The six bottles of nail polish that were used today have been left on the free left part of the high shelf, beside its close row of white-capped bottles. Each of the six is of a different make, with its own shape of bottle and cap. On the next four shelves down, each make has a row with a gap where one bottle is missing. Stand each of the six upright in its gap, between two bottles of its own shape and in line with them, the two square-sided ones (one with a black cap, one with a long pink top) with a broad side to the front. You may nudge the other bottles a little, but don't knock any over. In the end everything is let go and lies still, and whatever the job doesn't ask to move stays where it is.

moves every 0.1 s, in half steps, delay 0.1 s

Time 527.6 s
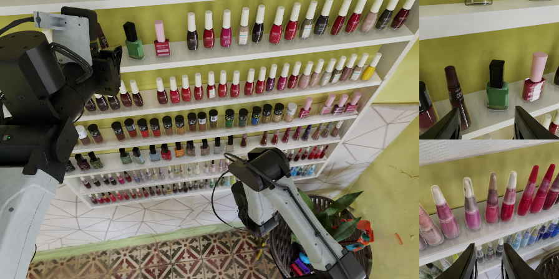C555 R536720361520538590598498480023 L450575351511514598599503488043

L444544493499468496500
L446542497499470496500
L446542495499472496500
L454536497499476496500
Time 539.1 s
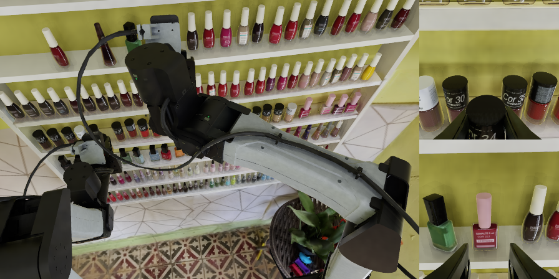C555 R476579355486510598599500514033 L425649352484510598599501516026

R489514520
R489514520
R490514515
R495508507
R497500504
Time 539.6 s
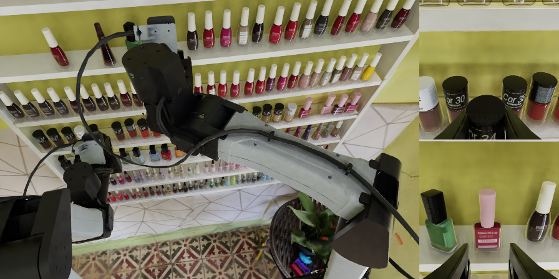C555 R474582358486511598599498514033 L425649352484510598599501516026

R502494502
hold
hold
hold
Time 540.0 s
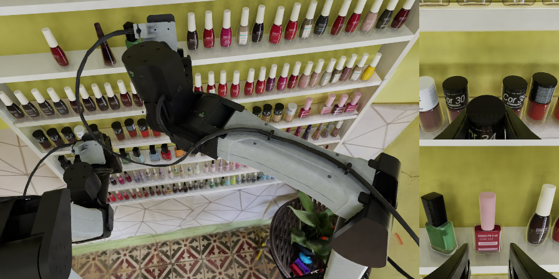C555 R474581358486511598599499514033 L425649352484510598599501516026

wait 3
R499502508 L494498513
R497502516 L488498524
R496502528 L489500541
R495500534 L490506547
R496500524 L495510534
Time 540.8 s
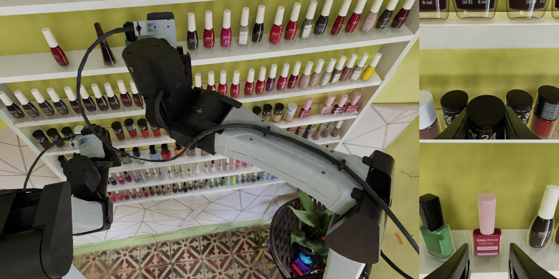C555 R474581361487511599599499513033 L424647357484508598599501516026

R495498521 L495512530
R493496519 L496514528
R495496517 L496516524
R497498520 L498518514
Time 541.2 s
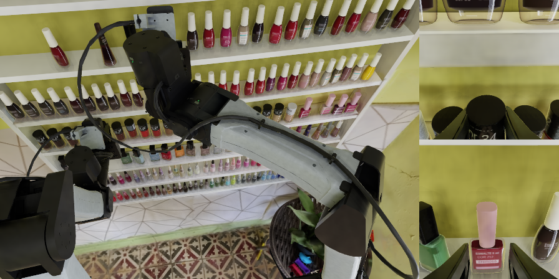C555 R473581365487511599599499513033 L422648363484508598599501516026

R495498519 L499520508
R495498519 L499520506
R496498514 L499514504
R496498512 L500510502
